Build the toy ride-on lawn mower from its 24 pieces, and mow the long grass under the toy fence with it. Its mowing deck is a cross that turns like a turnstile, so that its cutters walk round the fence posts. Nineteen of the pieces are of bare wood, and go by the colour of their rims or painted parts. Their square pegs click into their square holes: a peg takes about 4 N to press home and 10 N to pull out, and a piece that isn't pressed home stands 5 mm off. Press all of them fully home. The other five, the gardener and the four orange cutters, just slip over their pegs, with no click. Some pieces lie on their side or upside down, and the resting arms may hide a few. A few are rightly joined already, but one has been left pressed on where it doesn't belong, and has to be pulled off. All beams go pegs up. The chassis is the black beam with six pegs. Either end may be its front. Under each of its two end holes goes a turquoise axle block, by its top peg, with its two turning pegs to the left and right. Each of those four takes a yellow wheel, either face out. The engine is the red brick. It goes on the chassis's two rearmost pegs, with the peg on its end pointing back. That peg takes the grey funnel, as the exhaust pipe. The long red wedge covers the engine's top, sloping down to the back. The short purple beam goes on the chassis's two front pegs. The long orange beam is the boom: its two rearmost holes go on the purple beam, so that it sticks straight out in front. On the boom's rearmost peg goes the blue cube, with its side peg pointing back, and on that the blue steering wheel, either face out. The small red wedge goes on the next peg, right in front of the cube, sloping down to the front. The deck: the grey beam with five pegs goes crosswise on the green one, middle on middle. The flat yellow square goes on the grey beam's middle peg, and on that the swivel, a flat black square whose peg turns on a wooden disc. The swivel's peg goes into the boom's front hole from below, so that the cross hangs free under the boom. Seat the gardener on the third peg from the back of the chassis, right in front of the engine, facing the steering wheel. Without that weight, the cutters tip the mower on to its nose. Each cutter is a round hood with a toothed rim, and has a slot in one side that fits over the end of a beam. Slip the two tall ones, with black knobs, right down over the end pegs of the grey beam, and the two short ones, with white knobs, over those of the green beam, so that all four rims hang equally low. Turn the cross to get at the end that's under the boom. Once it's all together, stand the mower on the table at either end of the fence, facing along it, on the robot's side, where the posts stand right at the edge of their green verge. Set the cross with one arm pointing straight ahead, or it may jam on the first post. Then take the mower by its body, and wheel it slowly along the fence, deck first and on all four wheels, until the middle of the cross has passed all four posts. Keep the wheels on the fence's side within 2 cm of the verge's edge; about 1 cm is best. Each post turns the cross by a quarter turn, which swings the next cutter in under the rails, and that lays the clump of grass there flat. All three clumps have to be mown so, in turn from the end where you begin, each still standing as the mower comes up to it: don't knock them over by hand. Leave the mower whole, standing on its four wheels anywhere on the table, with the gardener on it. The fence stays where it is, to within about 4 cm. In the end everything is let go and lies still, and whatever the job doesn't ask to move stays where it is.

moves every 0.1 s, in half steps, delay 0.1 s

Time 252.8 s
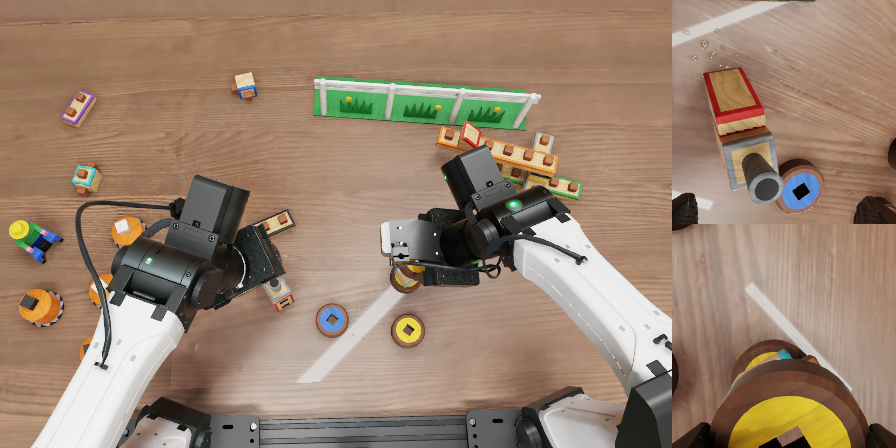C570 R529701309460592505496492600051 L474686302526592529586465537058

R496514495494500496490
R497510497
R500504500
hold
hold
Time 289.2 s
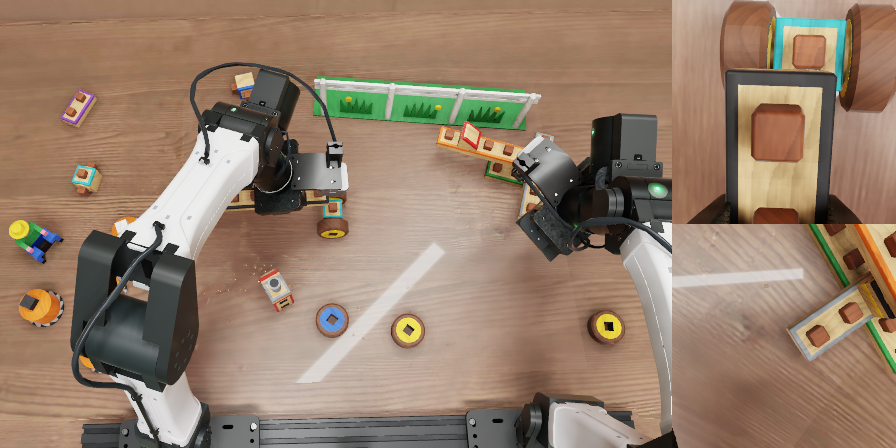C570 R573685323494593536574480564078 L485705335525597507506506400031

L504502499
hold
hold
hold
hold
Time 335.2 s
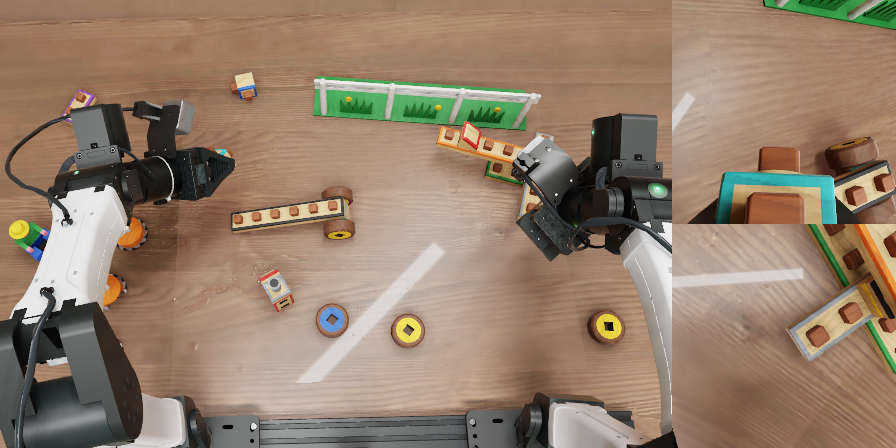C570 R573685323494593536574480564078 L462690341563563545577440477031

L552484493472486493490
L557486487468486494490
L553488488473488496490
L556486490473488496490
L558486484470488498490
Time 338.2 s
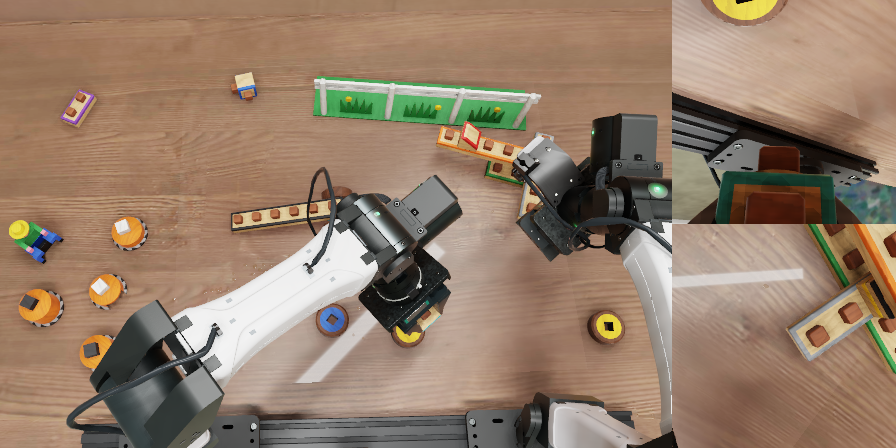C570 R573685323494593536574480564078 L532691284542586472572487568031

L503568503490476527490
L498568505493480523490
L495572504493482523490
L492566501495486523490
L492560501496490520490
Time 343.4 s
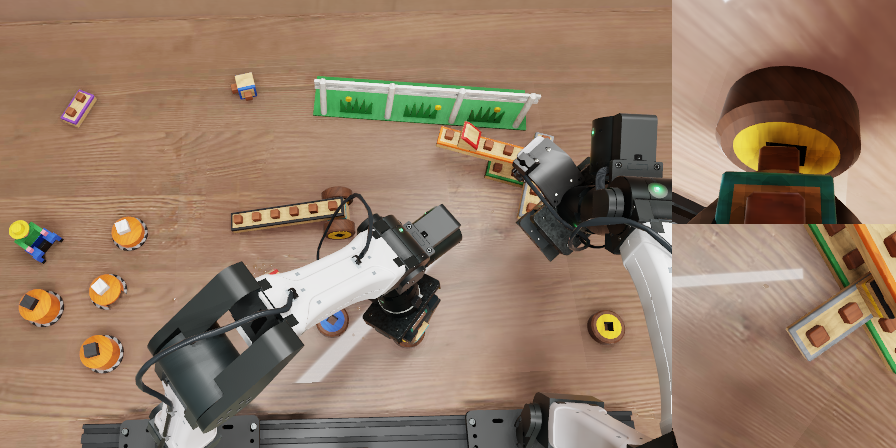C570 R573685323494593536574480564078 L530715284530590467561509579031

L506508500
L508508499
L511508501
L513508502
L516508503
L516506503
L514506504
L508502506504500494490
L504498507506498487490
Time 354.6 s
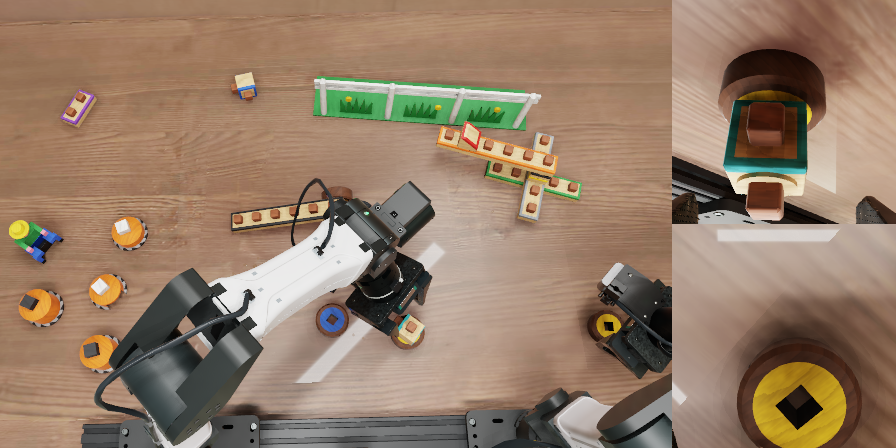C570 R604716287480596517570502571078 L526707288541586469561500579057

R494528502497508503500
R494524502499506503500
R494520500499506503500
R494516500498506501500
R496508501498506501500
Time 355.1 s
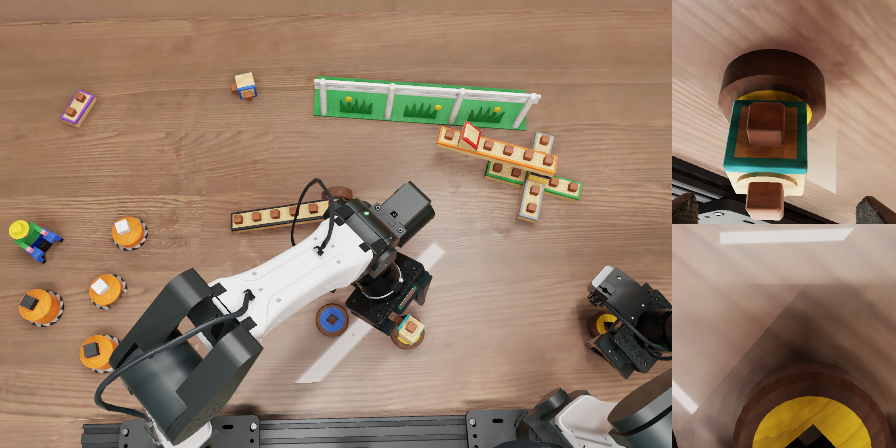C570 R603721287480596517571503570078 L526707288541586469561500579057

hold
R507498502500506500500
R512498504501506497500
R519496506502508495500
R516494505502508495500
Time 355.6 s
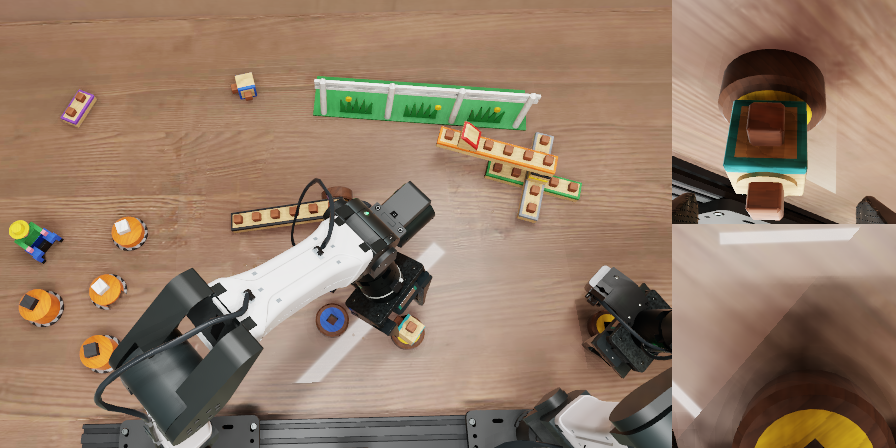C570 R603722288480596517572502570078 L526707288541586469561500579057

R513494502501506497493
R511494502501506497493
R511494502501506497500
R511494502501506497500
R511494502501506497500
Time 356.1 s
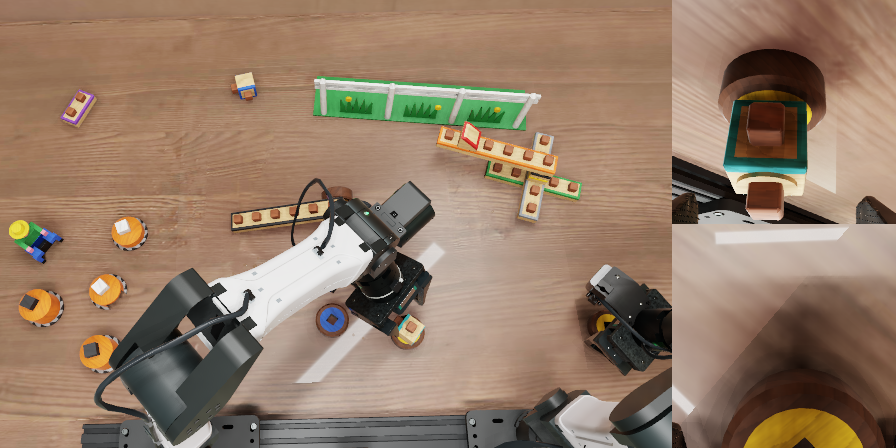C570 R603722288481597518572502570072 L526707288541586469561500579057

R511494502
R511494502501504497495
R510494503501502497495
R508494504
R508494504
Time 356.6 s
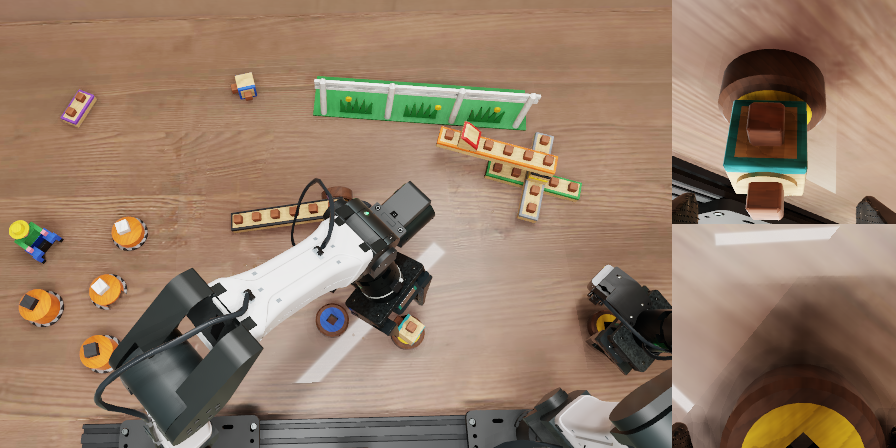C570 R604722288481597518573502568068 L526707288541586469561500579057

R505496502
R504496501
R503498501499500498494
R502498499499500498494
hold
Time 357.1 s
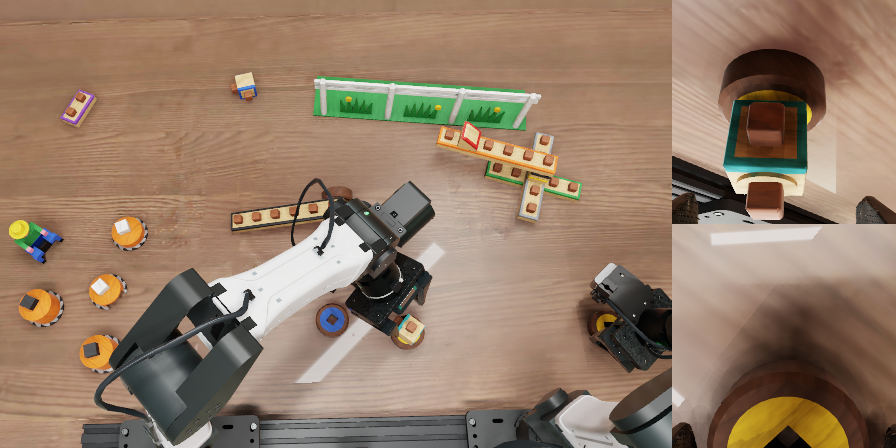C570 R605721288482597519574501568062 L526707288541586469561500579057

hold
hold
hold
R500500500500500500460
R498500501500500500460
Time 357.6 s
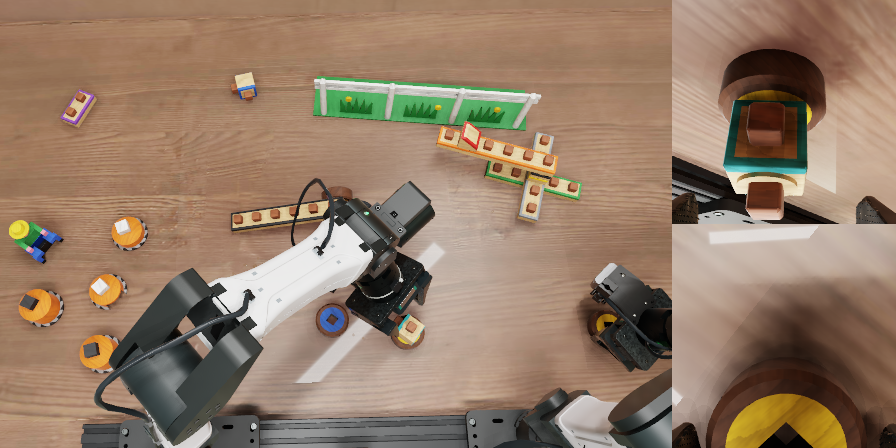C570 R605721288482597519573500568051 L526707288541586469561500579057

R498500501500500500460
R498500501500500500460
R497502499500500500460
R497502499
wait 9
R497502497
hold
hold
hold
R506484504502500499490 L497478499510508499500
R512468511504500494490 L496454499520516495500
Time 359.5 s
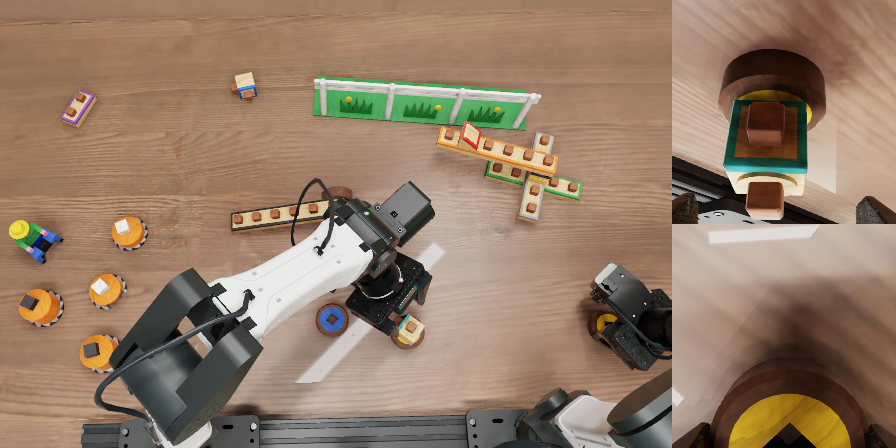C570 R605721288483597519574500568051 L526707288540586468561500579057

R515452512504498494490 L475438513534520495500
R517440513504500494490 L456436526545520495500
R506436513503498497490 L432456530546516499500
R493436511502494499490 L415478531542512505500
R489440512502494499490 L410504522534508512500
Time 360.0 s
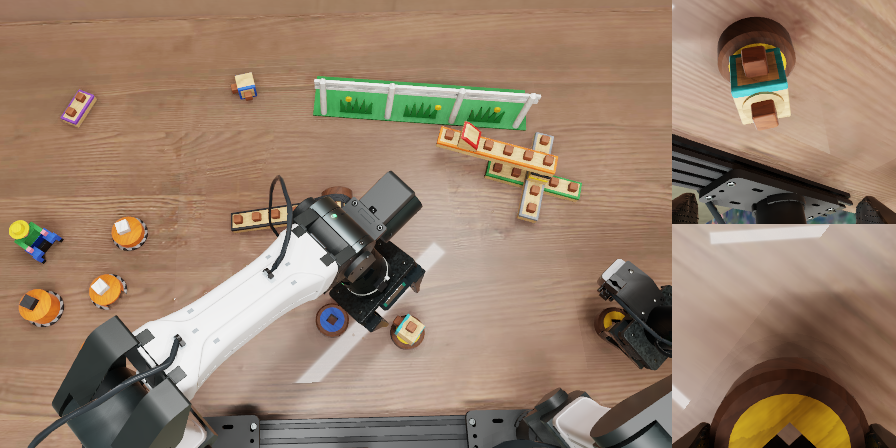C570 R603712287482597518573501568051 L518690292546588487566476571057

R470446525502486495490 L410514516530506515500
R452452533506480492490 L407514513531506517500
R445454536506480492490 L408510514531506517500
R439462531506480492490 L407508513530504519500
R431470528504478492490 L404510509530504521500
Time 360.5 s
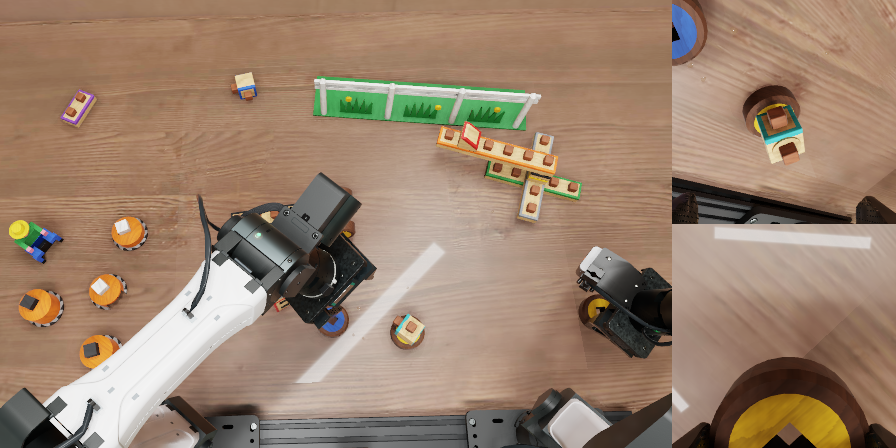C570 R592704292483597517562497578051 L503686295543590505567464565057

R432476523504478494490 L408512508529504522500
R427482516503476497490 L417514505524504521500
R421486510501476497490 L425516504520502523500
R427488504499478498490 L437520500516502522500
R427490495500478500490 L456524500508502518500
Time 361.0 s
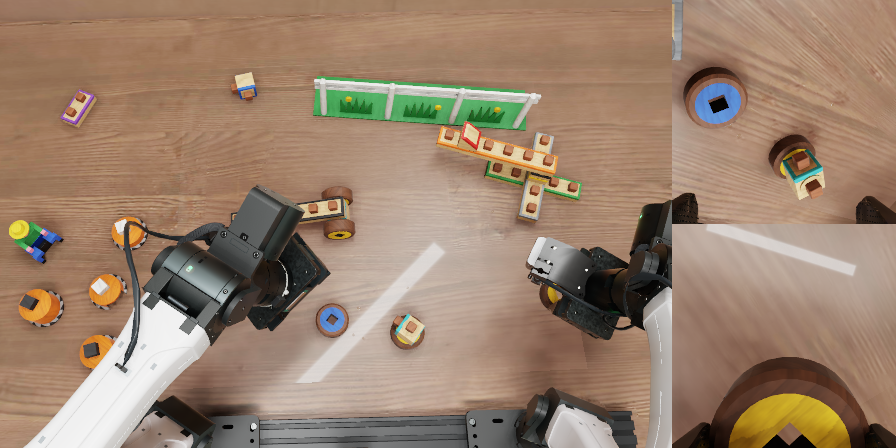C570 R576699297483597520543489590051 L489682296538590522569456558057

R423492492500476500490 L470530500501502516500
R432494492500478500490 L478534499497502516500
R431494490500478500490 L482534498496502514500
R427492485500476500490 L482534498496502512500
R433492485503478501490 L484532497496500512500
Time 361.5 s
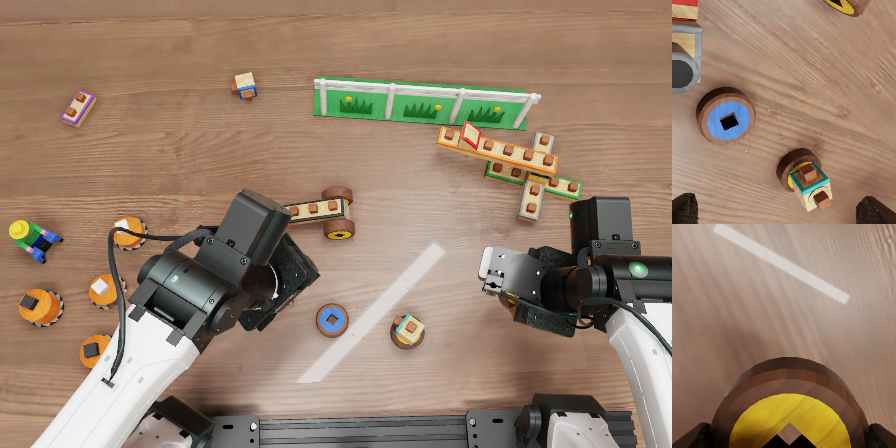C570 R560697295479596518522487597051 L487683296536590524570457557057

R433490485503480501490 L489526499497500510500
R428490482503478503490 L494516500498500507500
R431490483503478503490 L498510501
R430488481504480505490
R427486478506478504490
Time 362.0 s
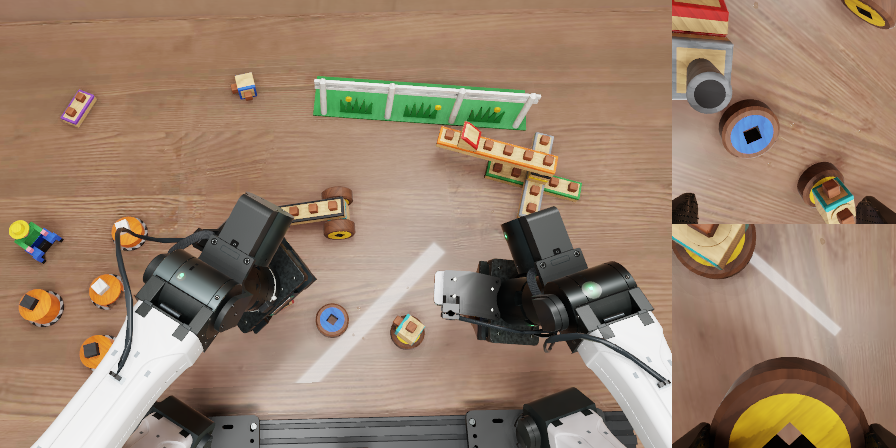C570 R546695291474595516503484599051 L485686296532592523572461557057

R427484478506480506490
R451486487504490505490
R461490490504494505490
R461492490504492505490
R460494488504490505490
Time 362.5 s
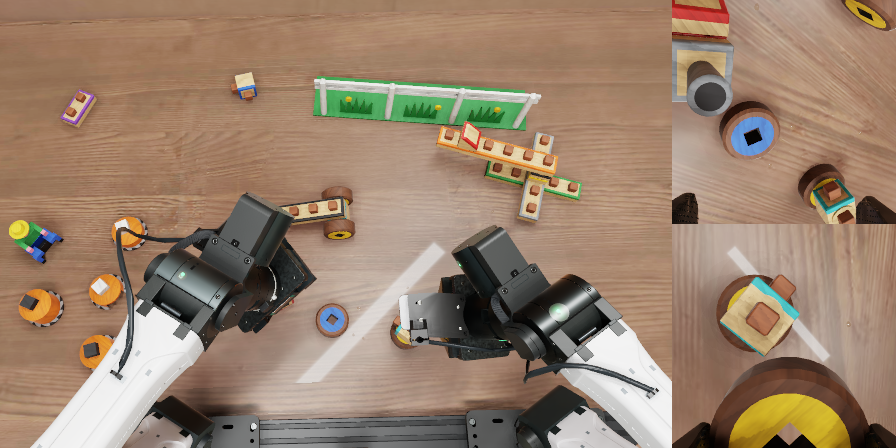C570 R534694286469594515491481598051 L485686296532592523572461557057

R466496488501492504490
R481506494
R489514498
R495520498
R497522497
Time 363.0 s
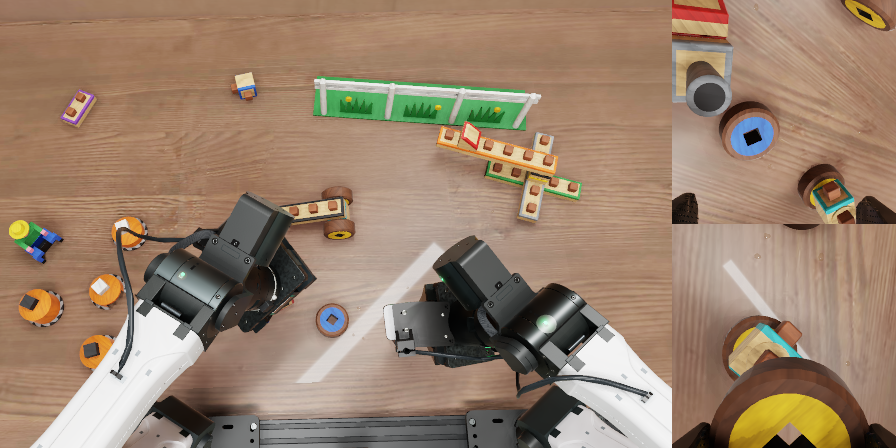C570 R530695285466593516488479597051 L485686296532592523572461557057

R497522499
R497522499
R497516499
R499512496
R497508499
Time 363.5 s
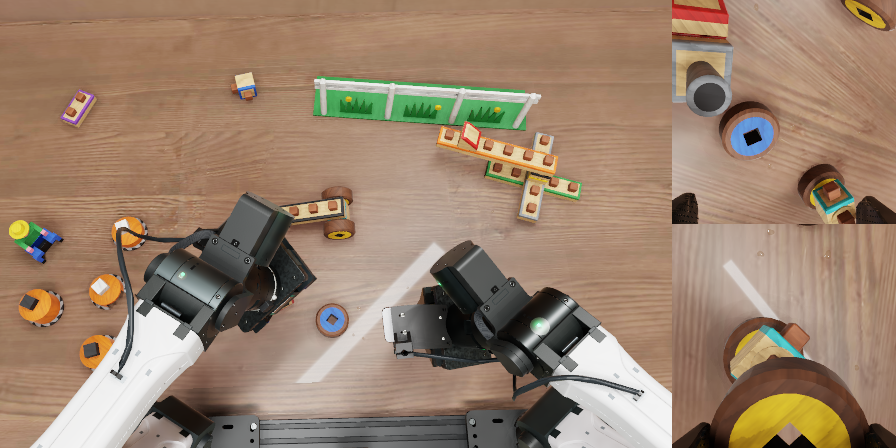C570 R530698285466593516488479597051 L485686296532592523572461557057

R497506499
R497504499
R497504499
R498504501
hold
hold
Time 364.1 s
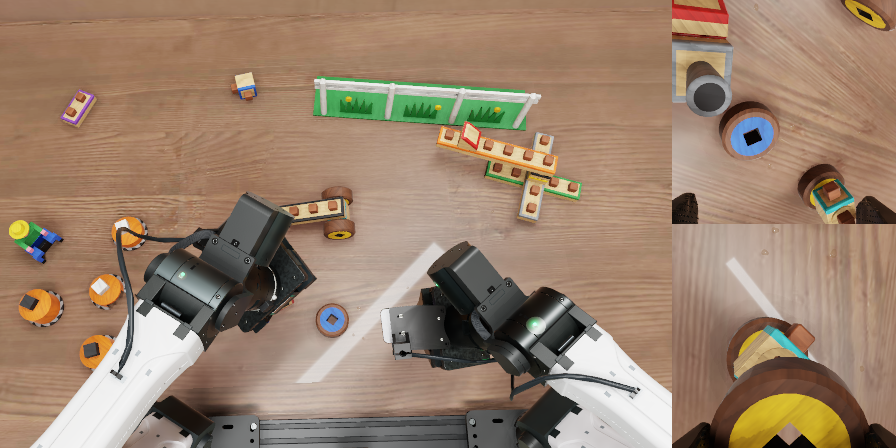C570 R530699285467593515488480597051 L485686296532592523572461557057

hold
hold
R488498502
R480498503500498500490
R476498504
R482492508
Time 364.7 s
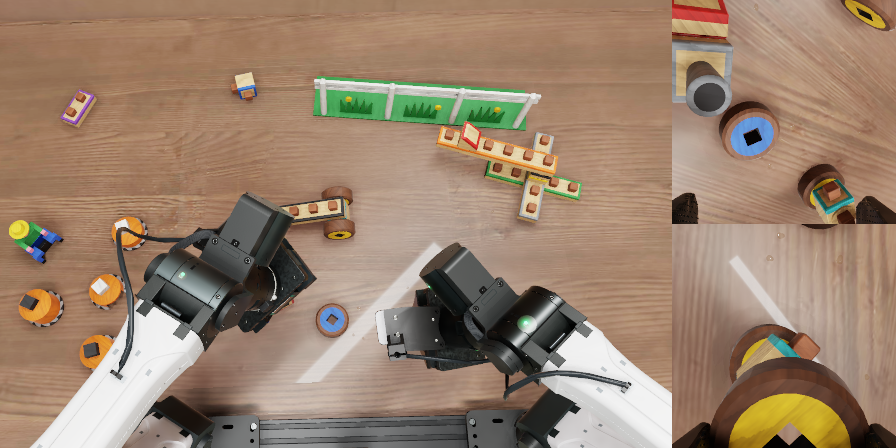C570 R528700284468594513486482597051 L485686296532592523572461557057

R488494508501500502490
R492496509500500500490
R494496506
R494498506499500498490
R496500506497500497490
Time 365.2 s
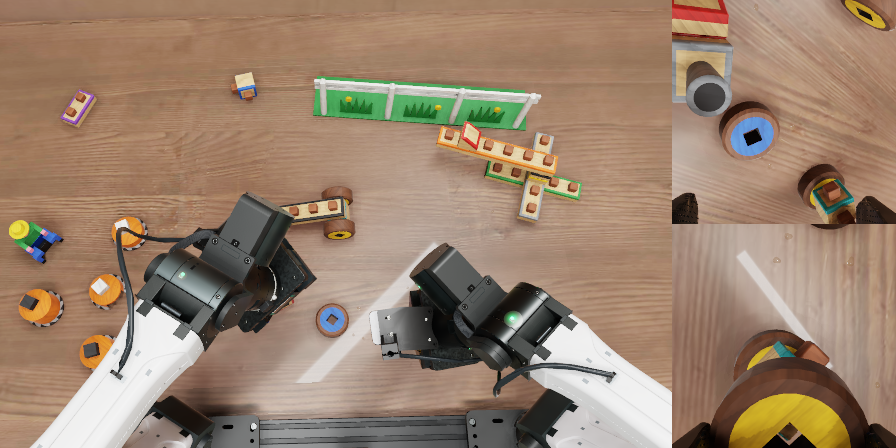C570 R528702284470595511486484598051 L485686296532592523572461557057

R496500506
R494494508
R492488509
R492488509
R492486509
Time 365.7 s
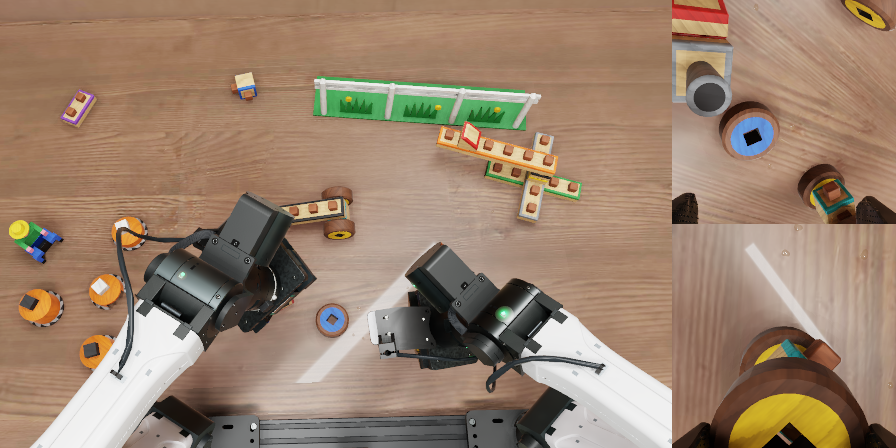C570 R528704284472596509485487598051 L485686296532592523572461557057

R492486509
R492486509
R496490506
R499496503
hold
hold
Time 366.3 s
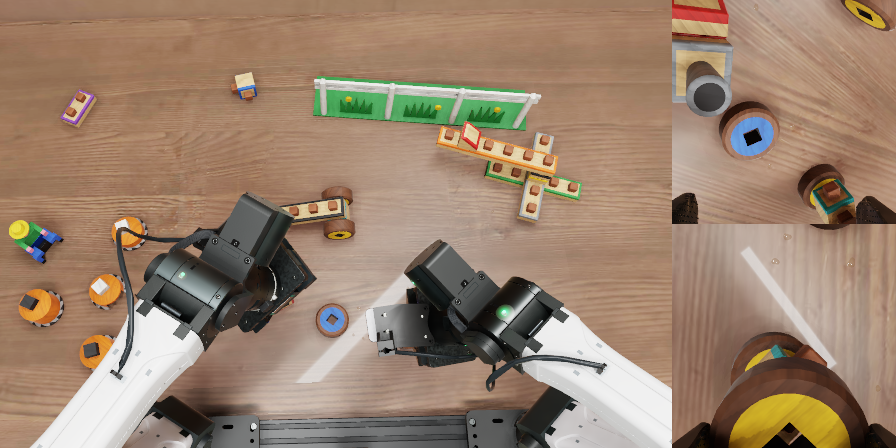C570 R527702285471595510485485598051 L485686296532592523572461557057

R500502500499500498490
R499506498497500497490
R502510499
R503512497496500495490
R503512497494500496490
R505514496494500496490
R506510498
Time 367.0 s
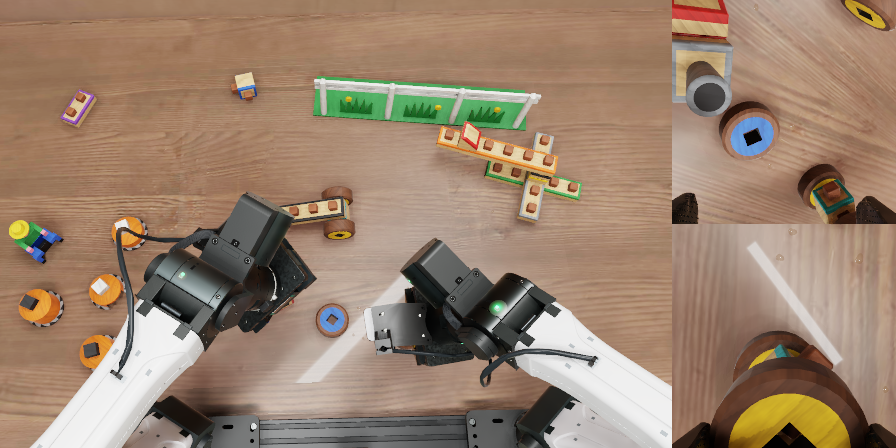C570 R527704285473596508485488598051 L485686296532592523572461557057

R506506498
R504506501
R506506504
R504506507
R503506508
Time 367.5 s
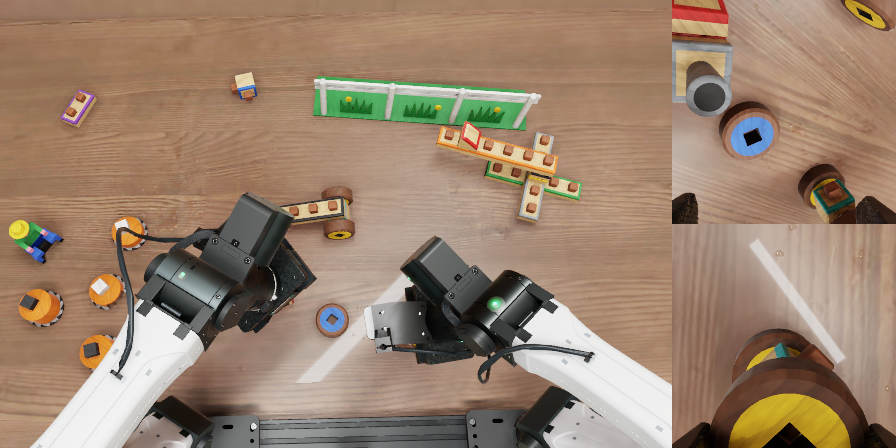C570 R528705285474596507485489598051 L485686296532592523572461557057

R500504506
R498502507
R499500509
R499500509
R498500505494500500490
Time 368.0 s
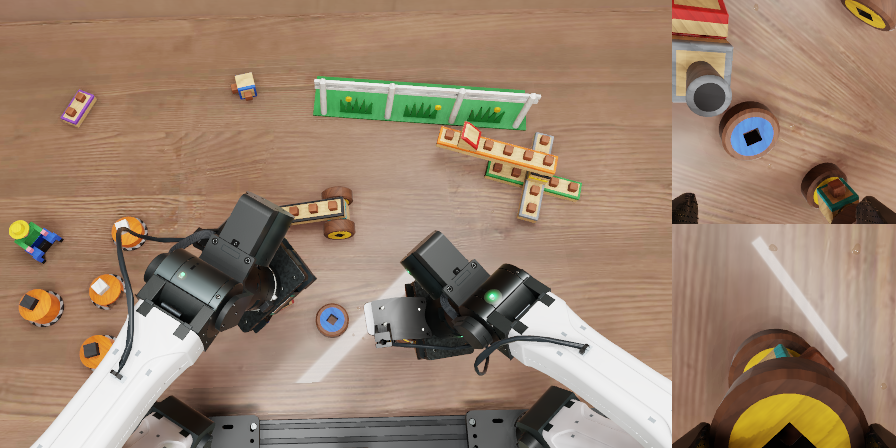C570 R528705287474596507485489598051 L485686296532592523572461557057

R498500501487498500490
R499500496483498499490
R501502489478498499490
R499502490484498501490
R497502492491498503490
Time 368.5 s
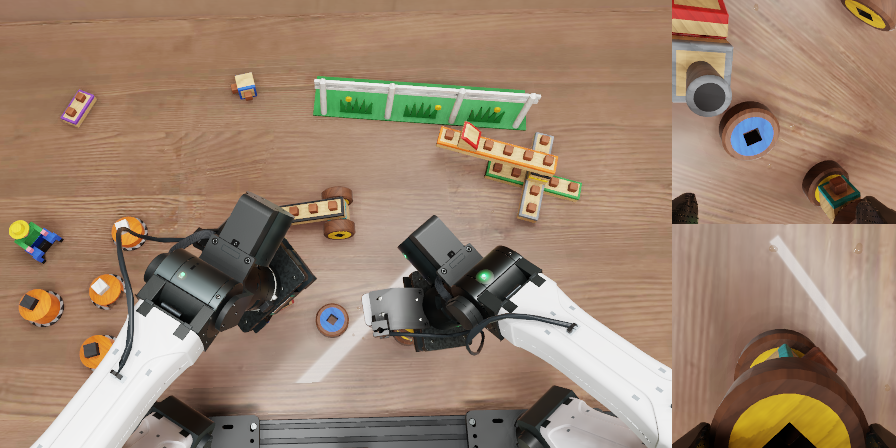C570 R527705287476597498485498599051 L485686296532592523572461557057

R500500494
R500500494
R502500495
R502500493
R501500496
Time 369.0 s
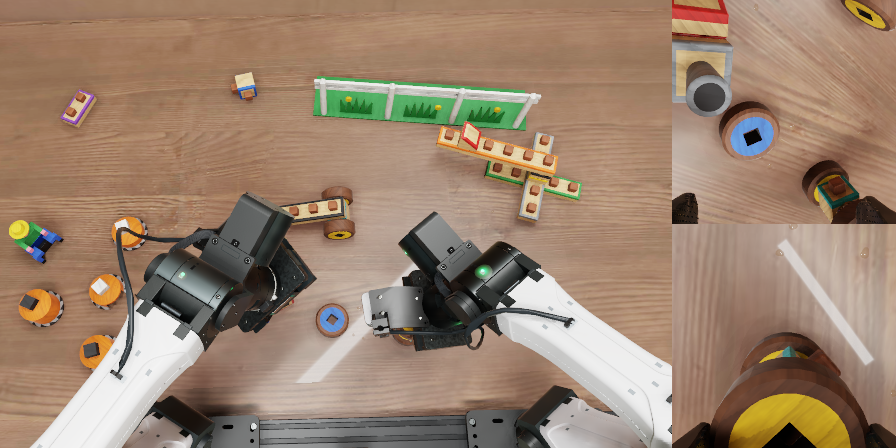C570 R527705287475597497485499599051 L485686296532592523572461557057

hold
hold
R503514497499500498490
R505526496499500496490
R514534491495502491490
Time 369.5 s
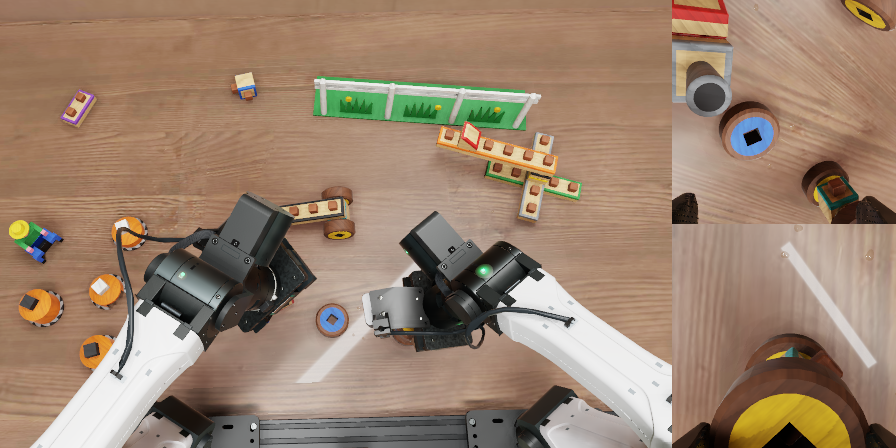C570 R527705287474597497485499599051 L485686296532592523572461557057

R524540483494502487490
R533546480492502484490
R540552476491502480490
R537548477491502480490
R535542478492502482490
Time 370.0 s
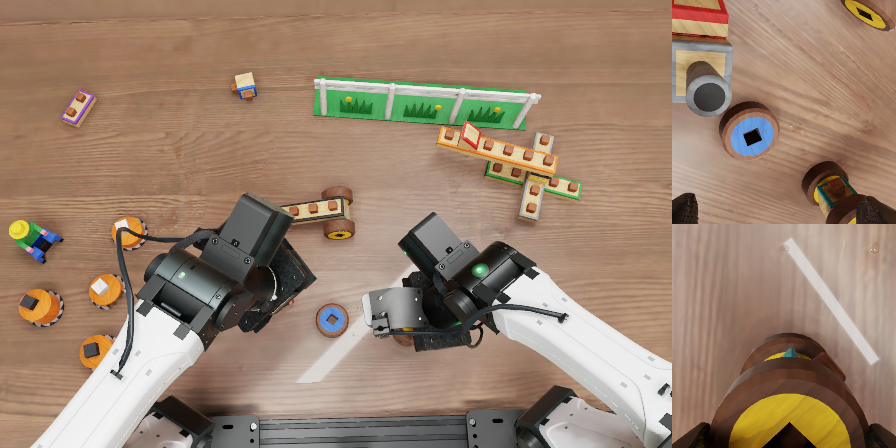C570 R528707287476597496485500599051 L485686296532592523572461557057

R535542478492502482490
R523532482494500487490
R514522487496500493490
R508514491497500497490
R500506494500500500490
R500506494
R502506493
R502506495
R502506495
R502506495
R502506493
R502506495
R502506495
R502506495
R502506495
R503506497
R503506497
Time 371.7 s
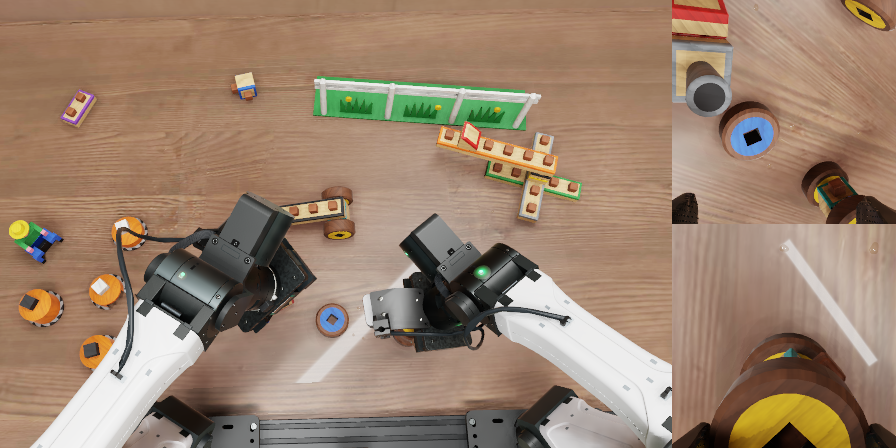C570 R528707287475597497485500599051 L485686296532592523572461557057

R501506497
R501502497
R500500500498500501490
R500500500498500501528
R500500500500500500528
R498500501500500500522
hold
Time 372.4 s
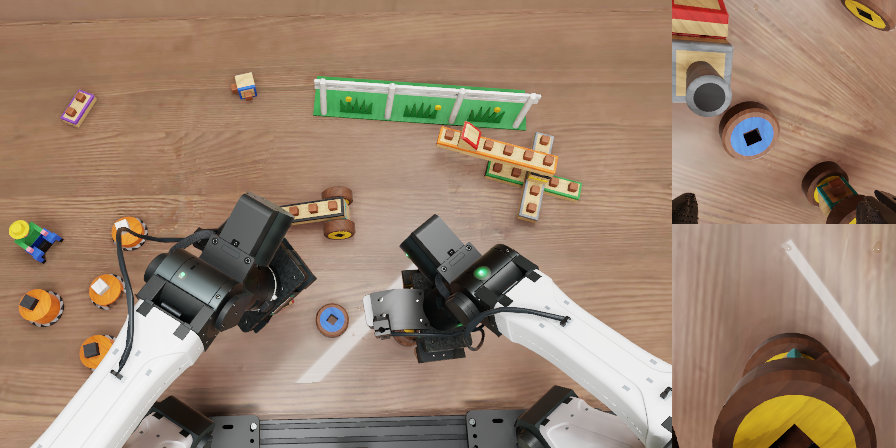C570 R528707286475597496485500599078 L485686296532592523572461557057

R499498503
R499498503
R499498503
R499498503
R499480509503502503500
R499462515506502504500
R501446516506502506500
R502434518509502508500
R513434519510508503500
R522438522509516501500
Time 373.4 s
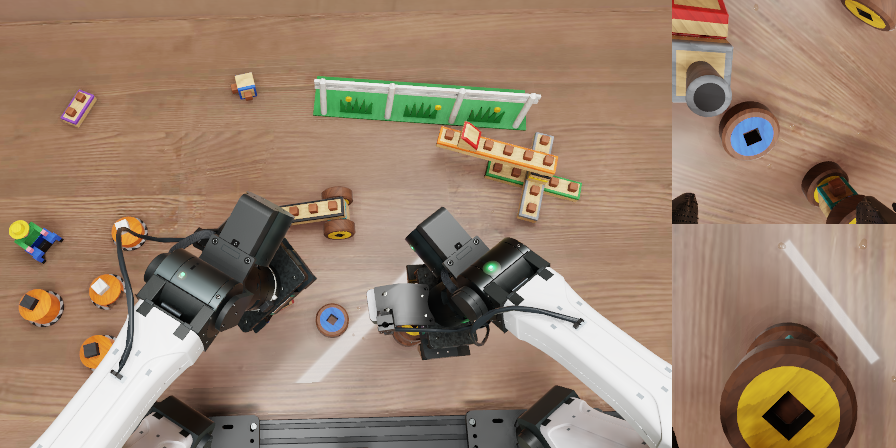C570 R529700287475597497488500599078 L485686296532592523572461557057

R534446537513528502500 L527500499485502494521
R543452551515538501500 L554500498470504487521
R550458555516544499500 L578492501460506482509
R555462555516546499500 L592478498457506474500
R559464554516548499500 L597474494455504473500
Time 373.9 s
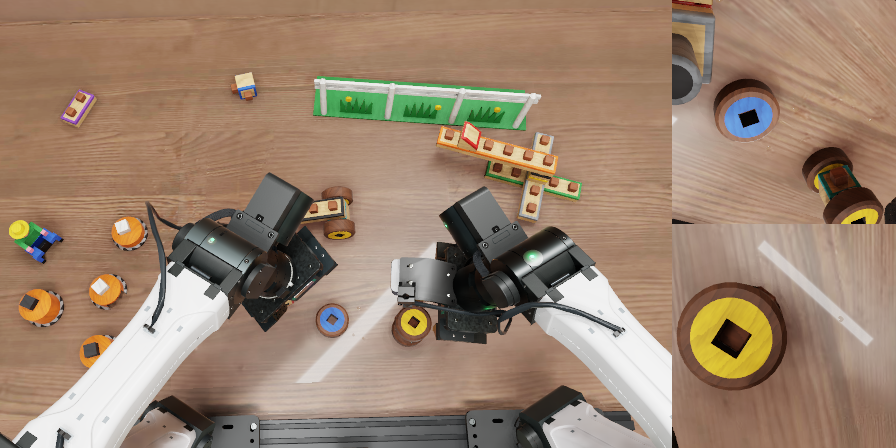C570 R537694294474596508511495599078 L493689297535594505572470563078

R560464553516548499500 L601476491453502474500
R562464553516548499500 L597480488451500474500
R562462553516548499500 L594482485452498476500
R564462552518548498500 L583492484450494477500
R562462551518546498500 L573498486452492478500
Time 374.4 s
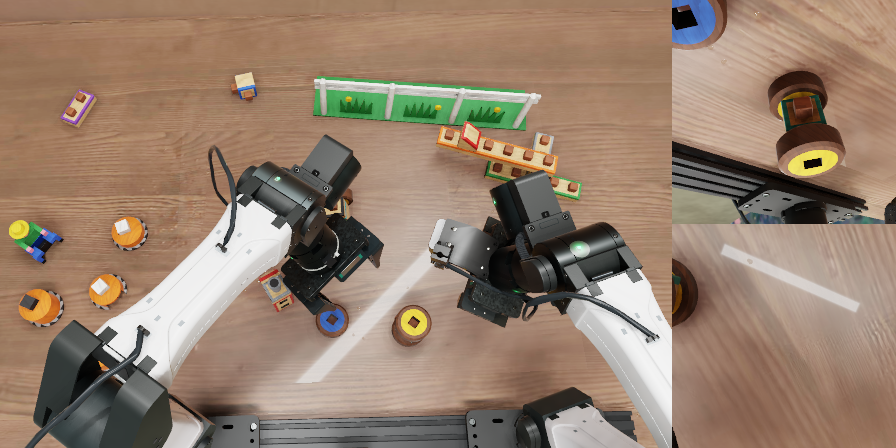C570 R549691303480596521542489590078 L509690296545586476569484571078

R547466539516534499500 L553494488464492483500
R541468535514528497500 L537498492469490483500
R538468531514526497500 L528502495474488486500
R538468531516526497500 L523510499474488486500
R533470529514522497500 L516512497475488489500
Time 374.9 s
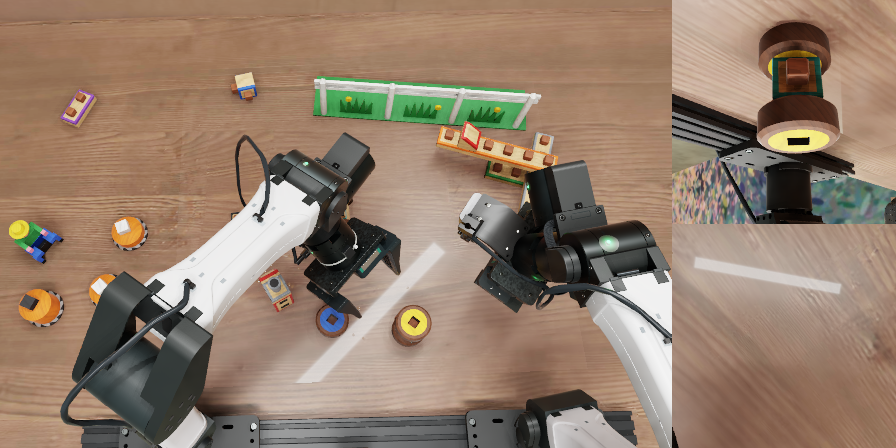C570 R556689308485595528558485580078 L515694294552577462564494576078

R524472521512514498500 L510512492478490493500
R517474518509508497500 L509510490485494494500
R511476515509504497500 L511510490488496496500
R511478513509504497500 L511512488489496498500
R511480513509504497500 L512514485489496498500
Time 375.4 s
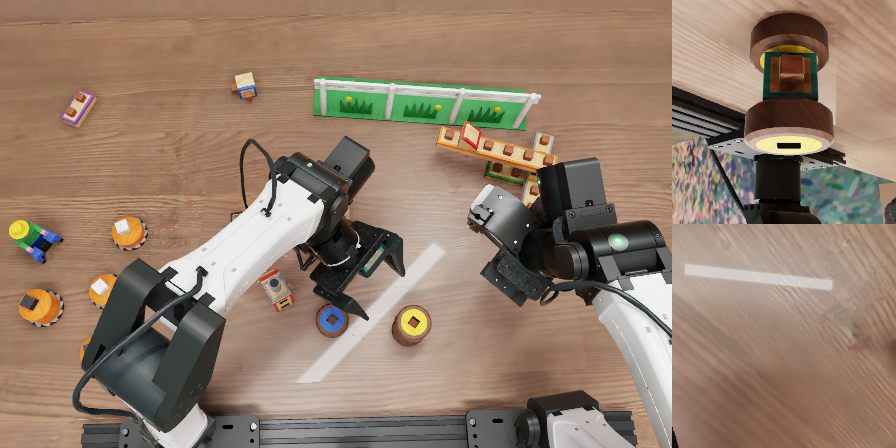C570 R558688309486594530562485577078 L517696294555573460561497579078

R510480511509504497500 L510512486489496499500
R508480510508504497500 L508508487491498499500
R504486507506502498500 L508504487491500499500
R503494503 L508502487493500498500
L507502489493500498500
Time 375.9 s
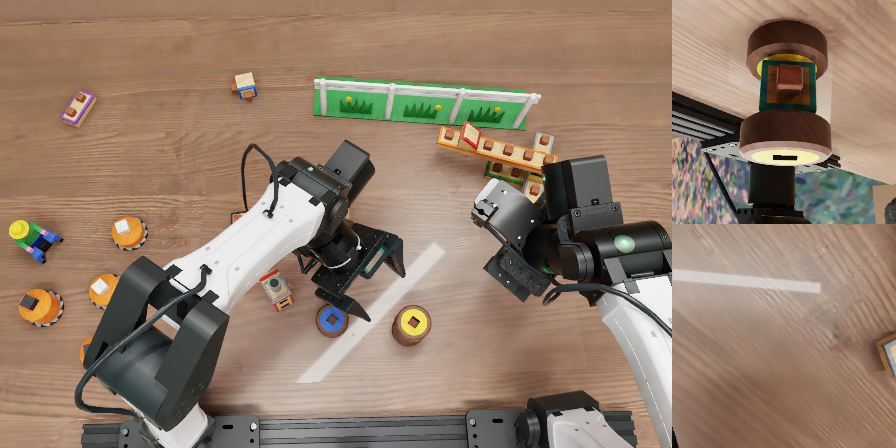C570 R559685311488593534563481575078 L517698294556573460560498580078

L507500489493500498500
L507500489493500498500
L505500490493500498500
L502500493
hold
